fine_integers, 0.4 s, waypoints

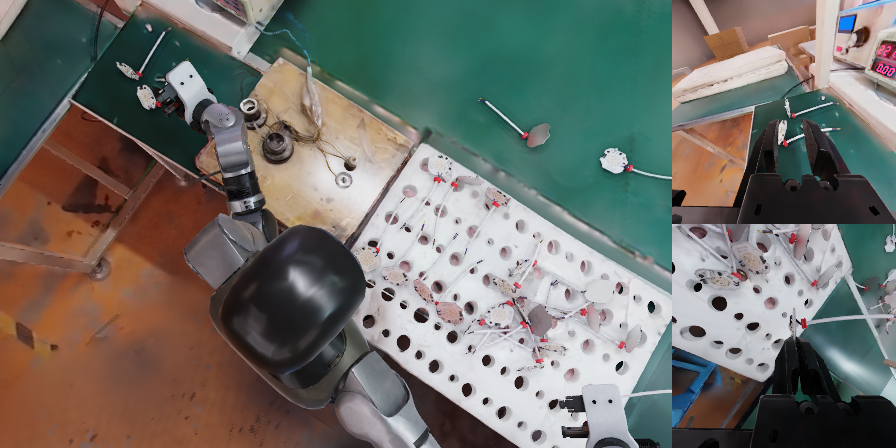R 200 -448 143, 48 -7 -88, 68 -60 42, 2. L 147 475 103, -7 96 -26, 98 2 -20, 25. Camera 41 -37 987, 13 11 -98, 66 -75 0
20004,-44763,14311,25211,12219,5975,184,14712,47516,10301,-14536,-12660,-8861,2472

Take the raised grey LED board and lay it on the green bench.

19969,-44763,14283,25218,12217,5984,0,15338,48039,12105,-14349,-11582,-9632,2614
